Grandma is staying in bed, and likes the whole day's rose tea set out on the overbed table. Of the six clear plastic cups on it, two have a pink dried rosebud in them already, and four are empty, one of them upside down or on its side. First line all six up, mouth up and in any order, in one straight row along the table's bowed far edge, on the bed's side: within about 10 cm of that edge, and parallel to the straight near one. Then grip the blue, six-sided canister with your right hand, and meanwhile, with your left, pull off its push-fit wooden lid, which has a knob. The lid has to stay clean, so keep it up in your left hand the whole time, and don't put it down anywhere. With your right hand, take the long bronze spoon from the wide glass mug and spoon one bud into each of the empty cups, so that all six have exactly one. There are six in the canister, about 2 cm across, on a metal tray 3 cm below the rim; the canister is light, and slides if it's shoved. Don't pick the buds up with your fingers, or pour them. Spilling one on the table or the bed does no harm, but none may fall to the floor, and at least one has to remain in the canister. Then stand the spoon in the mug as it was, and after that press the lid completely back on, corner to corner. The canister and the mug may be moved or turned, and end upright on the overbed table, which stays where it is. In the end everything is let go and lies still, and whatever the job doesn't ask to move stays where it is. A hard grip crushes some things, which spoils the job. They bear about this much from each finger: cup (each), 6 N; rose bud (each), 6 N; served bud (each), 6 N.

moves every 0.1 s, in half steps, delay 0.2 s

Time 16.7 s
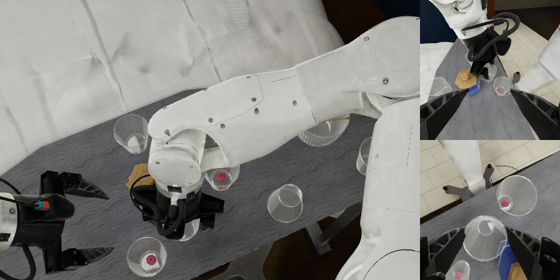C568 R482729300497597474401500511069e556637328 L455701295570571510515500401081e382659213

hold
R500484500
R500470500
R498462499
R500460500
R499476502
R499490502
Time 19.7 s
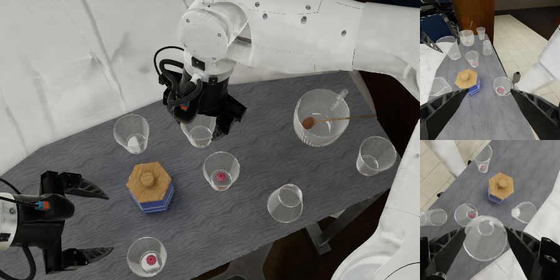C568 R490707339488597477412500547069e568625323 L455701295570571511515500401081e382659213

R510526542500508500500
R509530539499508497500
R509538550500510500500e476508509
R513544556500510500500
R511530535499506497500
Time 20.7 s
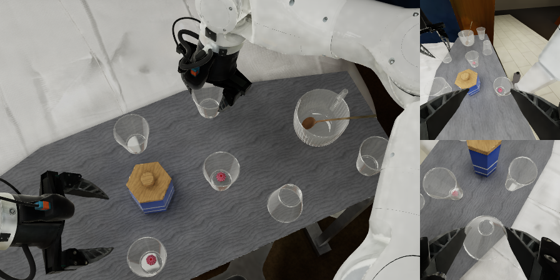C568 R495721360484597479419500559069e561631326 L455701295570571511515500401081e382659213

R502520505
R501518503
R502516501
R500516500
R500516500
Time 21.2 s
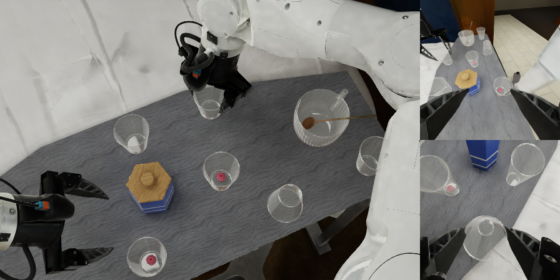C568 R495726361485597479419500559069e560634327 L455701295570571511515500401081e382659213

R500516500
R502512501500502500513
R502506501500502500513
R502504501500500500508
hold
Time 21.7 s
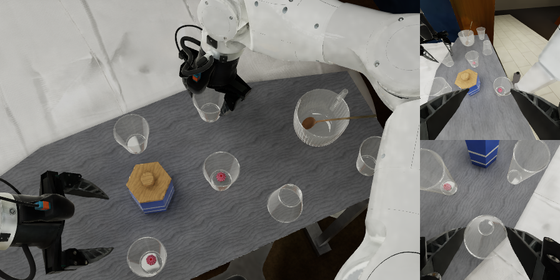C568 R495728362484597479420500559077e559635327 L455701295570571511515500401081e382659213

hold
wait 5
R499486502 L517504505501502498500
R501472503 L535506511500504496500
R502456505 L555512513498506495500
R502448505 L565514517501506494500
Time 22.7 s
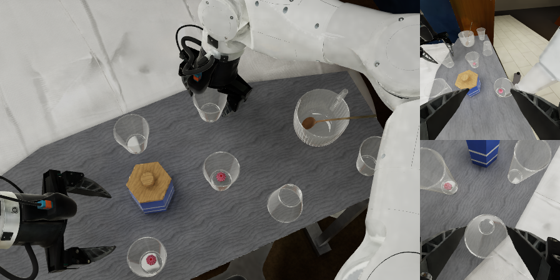C568 R496728362485597479419500559081e559634327 L457701296571570510514500401081e383660215

R501450507 L564512514501508494500
R499450506 L562514513499508493500
R500448504 L566514518499506493500
R500446504 L570516519499506493500
R501456503 L571516517501508494500e532548551
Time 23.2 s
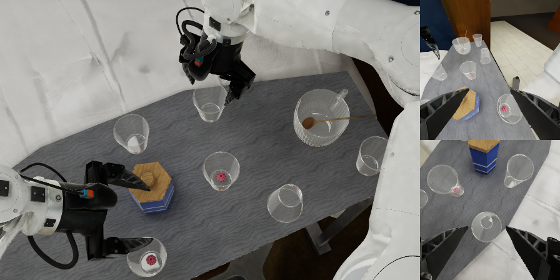C568 R496717363485597479419500559081e561630326 L472704300575566506508500400081e386668226

R499468502 L571516517501508494500e536548548
R498474499 L572512516499508491500
R498482499e494478498 L571514517499508491500
R498490499e493478497 L571516517499508493500
R500496500 L571516517499508493500
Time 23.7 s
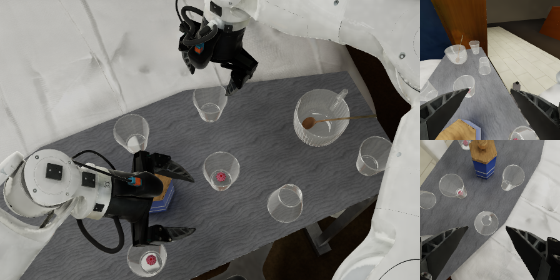C568 R497709363484597479420500559081e562627325 L490708305579561501502500400081e394678238

L570516519499508493500
L570516519501506494500
L570514519501506494500
L542508509500506496500e534522521
Re492484499 L535508509500504496500e532520516
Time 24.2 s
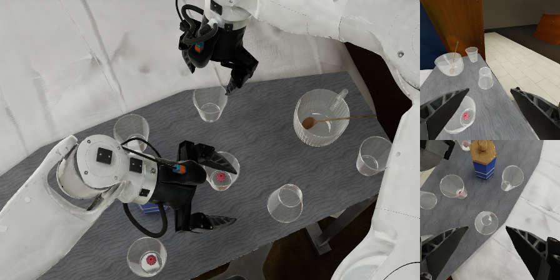C568 R497708363485597479420500559081e561624325 L509711310583555495495500400081e405685250

Re490482498 L540508513500504496500
L546510509500504496500
L535508509500504496500
L528506506
L516506503
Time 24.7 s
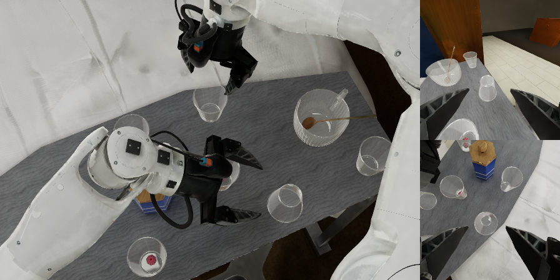C568 R496708363484597479419500559081e561622325 L518713312585552493492500400081e412688255

L514504504
L515504504501502498500
Re490486498 L516504503
Re490486498 L514504504
L514504504
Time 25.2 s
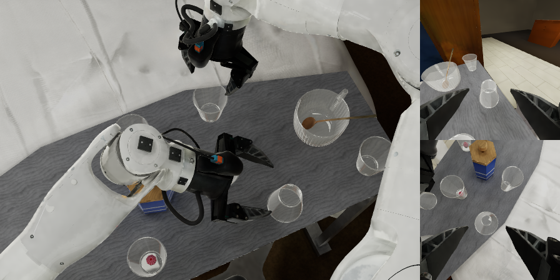C568 R496708363484596479420500559081e560622325 L522714313586551492490500400081e415689257

L514504504500502500500
L510504502
L506502501
hold
hold
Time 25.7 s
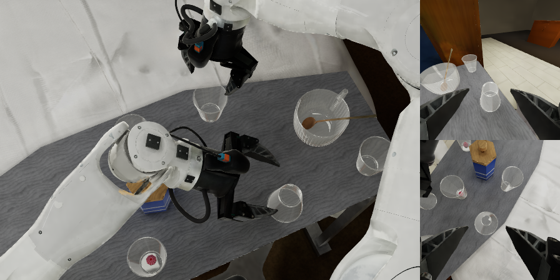C568 R497708363485597479420500559081e559621324 L525715314586551491489500401081e417689259

hold
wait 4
L509516499
L518532499
L531548494
L535554493
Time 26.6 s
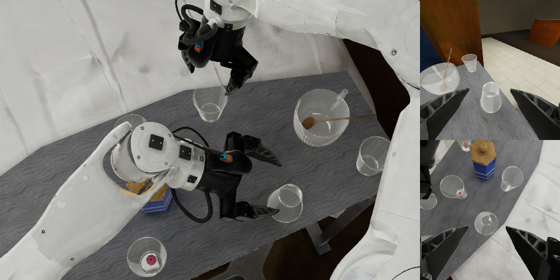C568 R496708363484597479420500559081e559620324 L526717314586551491489501401081e419690259

L525536493
L517528496
L518528499
L515524496
L505510498498500499495
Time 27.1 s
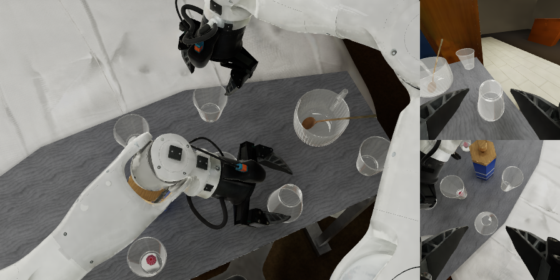C568 R496708363484597479420500559081e559620324 L532726313586551491489501401081e423693259

L500502500499500497495
L501500498498500499495
L501500498500500500495
L500498500500500500495
L500498500500500500495
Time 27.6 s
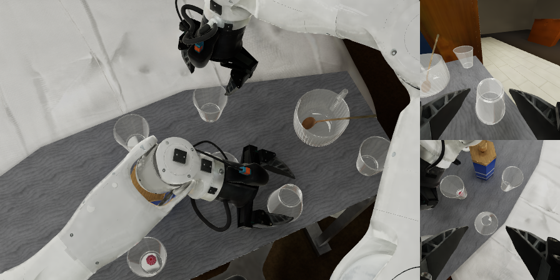C568 R496708363484597479420500559081e559620324 L534729313586550491489500401075e425694259

L500500500500500500495
L500500500500500500495
L500500500500500500495
L500500500500500500495
L500500500500500500495
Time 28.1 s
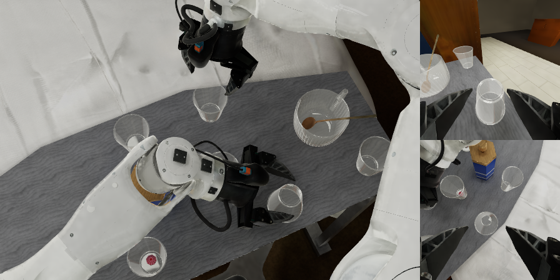C568 R496708363484597479420500559081e559620324 L534729313586550491489500401067e425694259

L500500500500500500495
L500500500500500500495
L500500500500500500495
L500500500500500500495
L500500500500500500495
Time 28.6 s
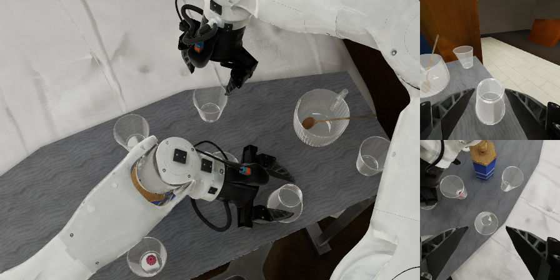C568 R496708363484597479420500559081e559620324 L534729313586550491489500401059e425694259

L500500500500500500495
L500500500500500500495
L500500500500500500495
L500500500500500500495
hold
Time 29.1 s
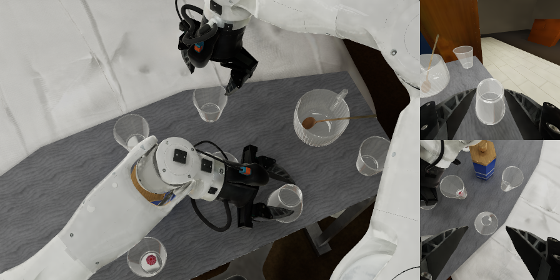C568 R496708363484597479420500559081e559620324 L534729313586550491489500401050e425694259

hold
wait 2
L500484500
L500470500
L499460502
L497462501
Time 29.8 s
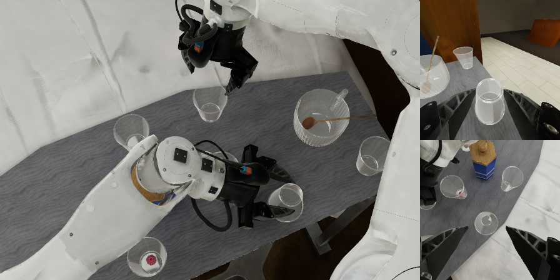C568 R496708363484597479420500559081e559620324 L534727313586550490489500401048e425693259

L497478501e501502498
L497494501e504506495
hold
hold
hold
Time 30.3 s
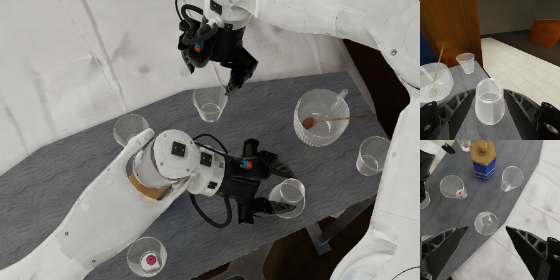C568 R496708363484597479420500559081e559620324 L534721313586550490489500401048e424693260

L498502499511508505500
L494504498520516509500
L494504498528522512500
L493504497529524513500
L493504497529524513500
L492504499529522513500
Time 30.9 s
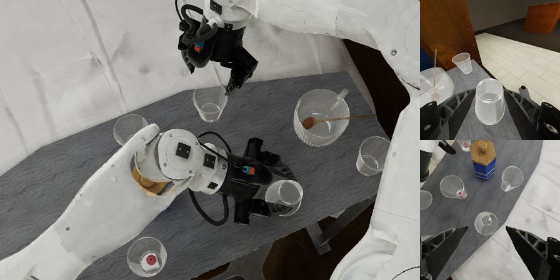C568 R496708363484597479420500559081e559620324 L532722313581557489477514404048e423690263

L494504498529522513500
L494504498529524513500
L493504497529524514500
L492504499529522514500
L493502497529524513500e500486511
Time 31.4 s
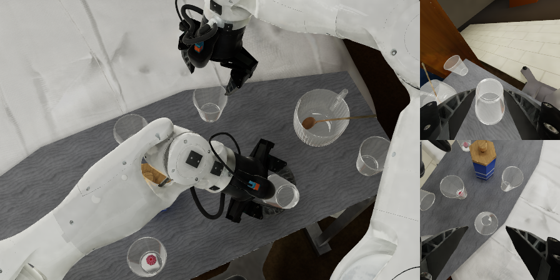C568 R496708363484597479420500559081e559620324 L530723312572569490456534417048e422684268

L493504497529524513500e499488508
L494502498529522513500
L494502498529524513500
L493504495529524513500
L493504497529524513500
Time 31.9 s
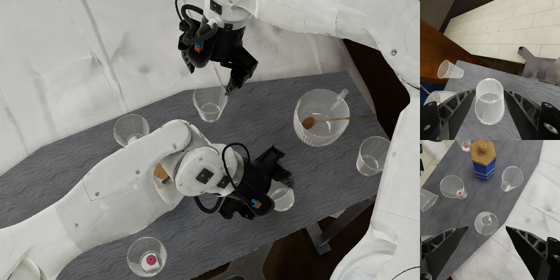C568 R496708363484597479420500559081e559620324 L528724312561579496436547439048e422679271

L493504497529524513500
L491504501529522513500
L490506498529522513500
L490506498529524513500
L491504496529524513500e495492502
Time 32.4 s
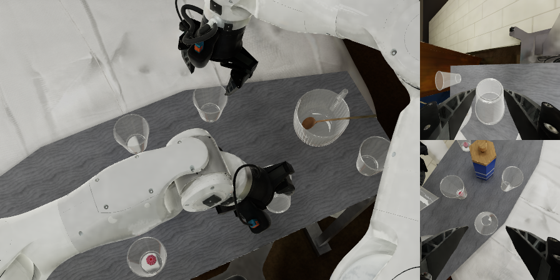C568 R496708363484597479420500559081e559620324 L527725312552585506421551467048e421674273

L490504498529522513500e496494500
L491506496529522514500
L491506496529524514500
L493504497529524513500
L493504497528524512500
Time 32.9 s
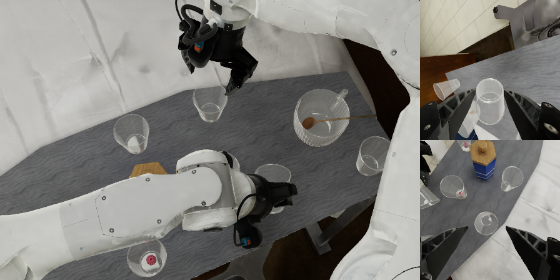C568 R496708363484597479420500559081e559620324 L524726312544587520411546498048e420671274

L491506496527522514500
L490504498529522514500
L491504496529524513500
L491506496529524513500e493496497
L489508495529524514500e493498497
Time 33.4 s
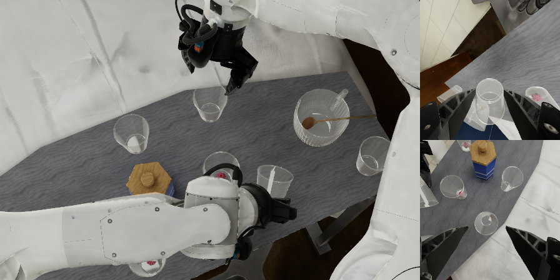C568 R496708363484597479420500559081e559620324 L523727312540585534409532527048e418667276

L492508494527522514500
L491508496527522514500
L489512495529524514500
L487522494521518511500
L485530494512512507500
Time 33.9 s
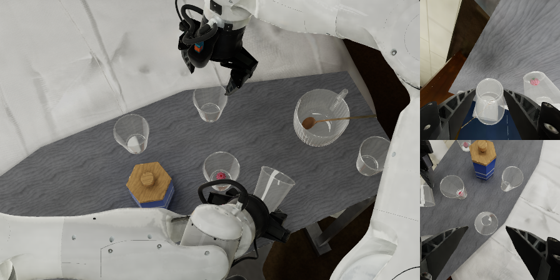C568 R496708363484597479420500559081e559620324 L521728312539578548415511551048e417665276

L486528496509508504500
L490520498507504503500
L494516498
L496514498
L498516499
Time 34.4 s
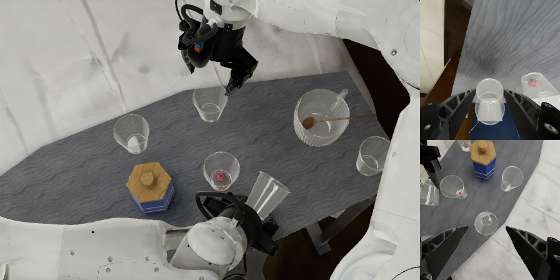C568 R496708363484597479420500559081e559620324 L519733311540575553419500559048e416665275

L496516498
L496516498
L498514499
L497508501500500500534
L498504499500500500534
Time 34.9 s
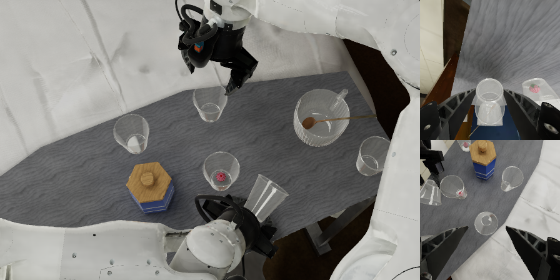C568 R496708363484597479420500559081e559620324 L519736311540575554420500559048e416666275

L498502499500500500522
L498502499499500502505
hold
hold
hold
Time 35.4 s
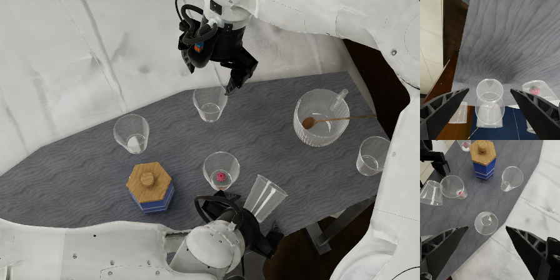C568 R496708363484597479420500559081e560620324 L518737311539575553420500559081e416666274

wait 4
R515492496499508502500 L495484496
R529482488499516506500 L491468490
R547476483498526510500 L483446488
R557474479497530512500 L478434491
R546480485499522508500 L482448497
R540484487501520509500 L475460518497500501500
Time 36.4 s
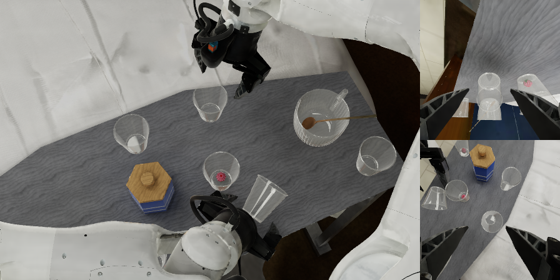C568 R503705360478596481428497569081e569619320 L516730309539575553420500559081e413662274

R544488484501524509500 L462464534492500503500
R548488484498524510500 L458458547496498505500
R547490483498524510500 L457462549496498505500
R549492482500528511500 L456464551494500504500e477476483
R545494482500524511500 L459468550496498505500e480482485
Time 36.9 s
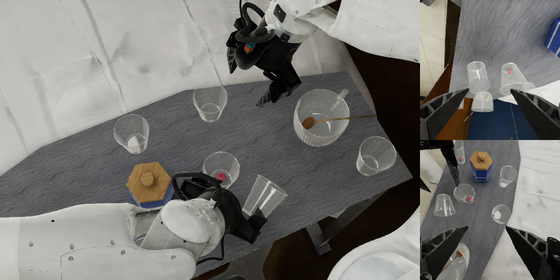C568 R514701356468593485443493582081e587622311 L508720314537579549420500560081e407653272

R552494481499528513500 L469474541
R562494477499534513500 L475478533497498501500
R564496473497536516500 L481488520
R562496472498536519500 L492494509
R563496475499538517500
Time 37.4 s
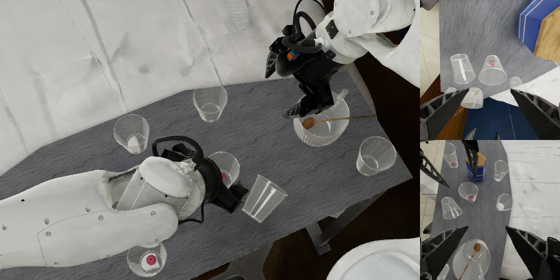C568 R527700351457590494467490594081e603635294 L500713324535582546420500560081e403648269

R561496474499538517500
R561498474499538517500
R564500473497538516500e507552398
R566504472497538516500e505530398
R572510470496536514500
